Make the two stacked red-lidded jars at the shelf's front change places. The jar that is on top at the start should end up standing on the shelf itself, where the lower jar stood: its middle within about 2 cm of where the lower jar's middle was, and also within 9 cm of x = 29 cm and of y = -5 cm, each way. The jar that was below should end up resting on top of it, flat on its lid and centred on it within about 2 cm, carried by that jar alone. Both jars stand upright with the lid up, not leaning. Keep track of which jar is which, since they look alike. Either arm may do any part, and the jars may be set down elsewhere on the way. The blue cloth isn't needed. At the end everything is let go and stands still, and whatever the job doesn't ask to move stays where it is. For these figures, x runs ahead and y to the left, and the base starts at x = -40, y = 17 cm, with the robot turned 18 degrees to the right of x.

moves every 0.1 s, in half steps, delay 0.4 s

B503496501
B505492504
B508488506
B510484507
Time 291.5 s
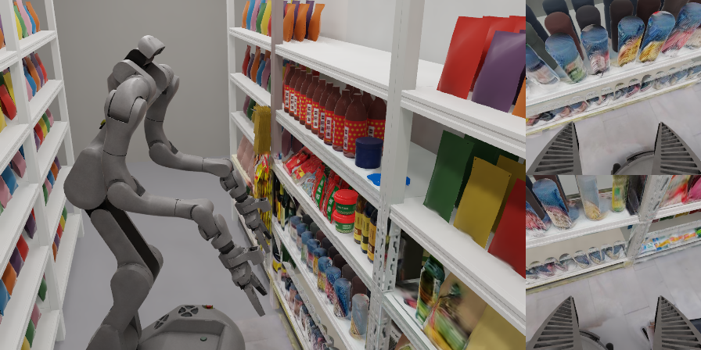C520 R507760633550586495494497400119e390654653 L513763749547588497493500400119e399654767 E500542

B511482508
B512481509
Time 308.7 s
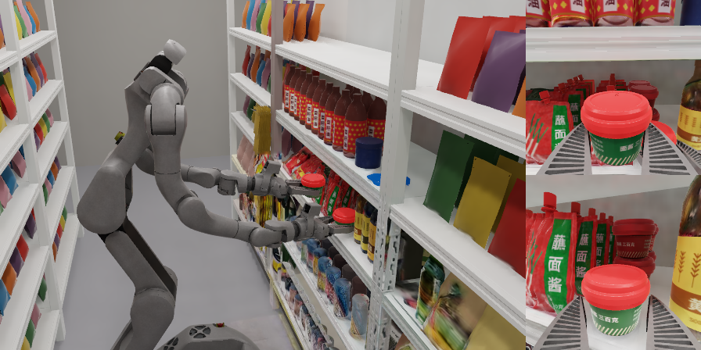C520 R585706690581516557558500418095e444653619 L556678708596516522522500403082e398650728 E500542

R500498502500500500478
R500494500500500500478
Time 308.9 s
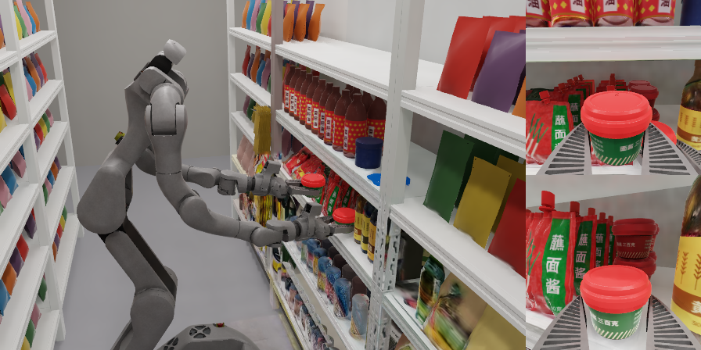C520 R586706691581516557558500418089e445653620 L556678708596516522522500403082e398650728 E500542

R500490500
R494484497
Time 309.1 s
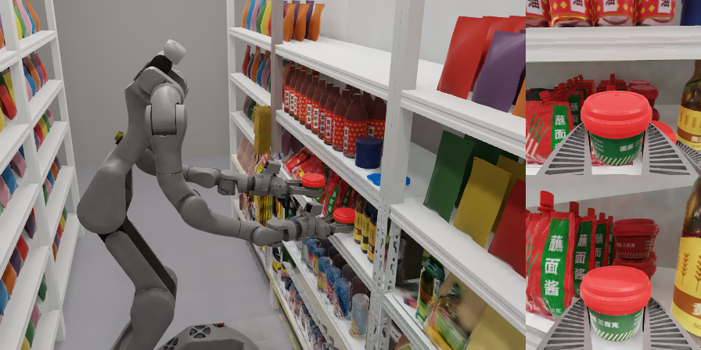C520 R586706691581516557558500418083e445653620 L556678708596516522522500403082e398650728 E500542

R490480497
R487480493
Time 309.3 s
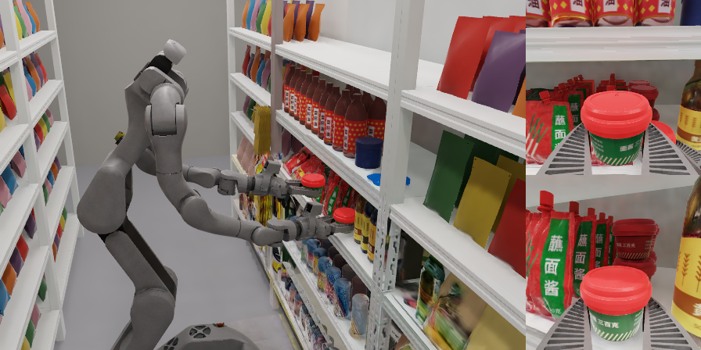C520 R586706691581516557558500418083e445653620 L556678708596516522522500403082e398650728 E500542

R483484490
R479486486
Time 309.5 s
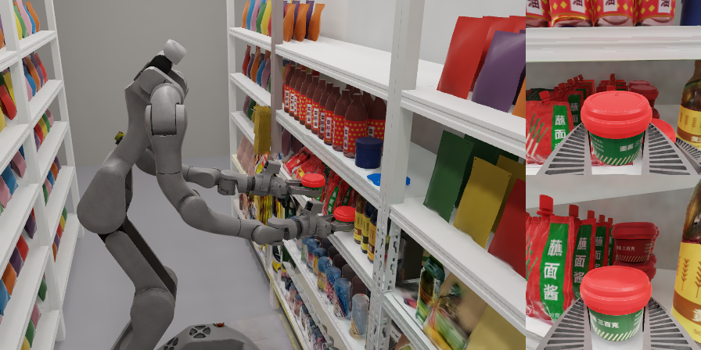C520 R586704691581516557558500418083e445653620 L556678708596516522522500403082e398650728 E500542

R480488484
R487494487
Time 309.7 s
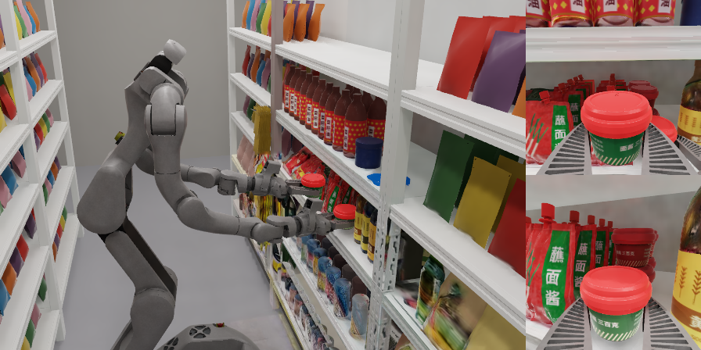C520 R586702691581516557557500418083e443653619 L556678708596516522522500403082e398650728 E500542

R497502490
R501502492
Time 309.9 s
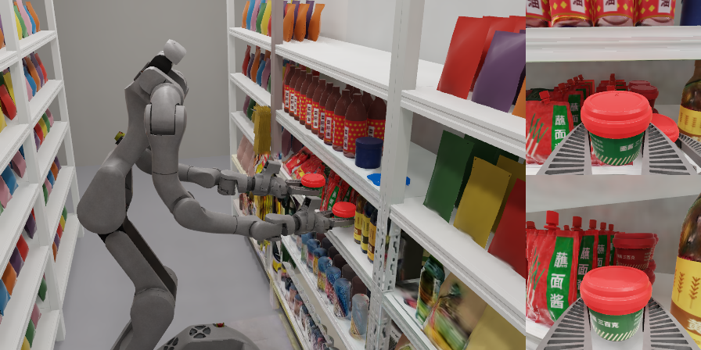C520 R584700691581515557558500418083e440654618 L556678708596516522522500403082e398650728 E500542

R501502492
R501502492
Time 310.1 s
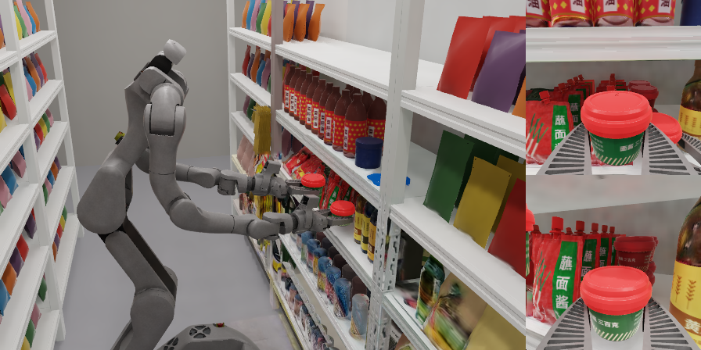C520 R582698690580516557558500419083e437654617 L556678708596516522522500403082e398650728 E500542

R501502492
R500500496
